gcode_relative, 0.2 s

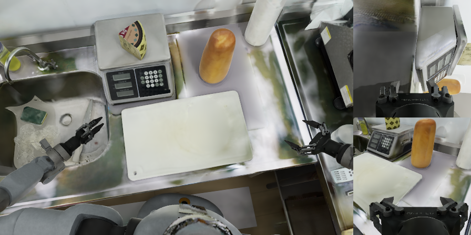R 410 -339 416, 49 66 -56, 80 -60 -1, 102. L 392 406 252, 80 -57 -19, 16 -11 98, 62. Camera 87 41 1405, 30 4 -95, 13 -99 0

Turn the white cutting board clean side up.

T1 G91 G1 X16.0 Y32.6 Z-26.9 A-2.0 B0.8 C8.9 S101.8
T2 G91 G1 X0.0 Y0.0 Z0.0 A0.0 B0.0 C0.0 S63.3
